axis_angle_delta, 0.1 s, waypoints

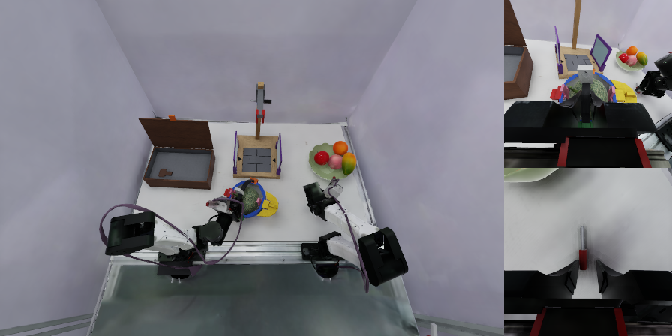R 201 -316 24, 46 -46 -76, -69 -72 3, 39. L 184 67 154, 93 -37 0, -36 -90 25, 18. Camera -132 25 973, 50 -2 -87, -1 -100 2

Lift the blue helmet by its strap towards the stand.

right position: 0.6 0.6 -0.3; rotation: 0.94 -0.24 0.25 2.0; gripper: 3.9
left position: 0.0 0.0 0.0; rotation: -0.78 -0.23 0.59 0.6; gripper: 0.0
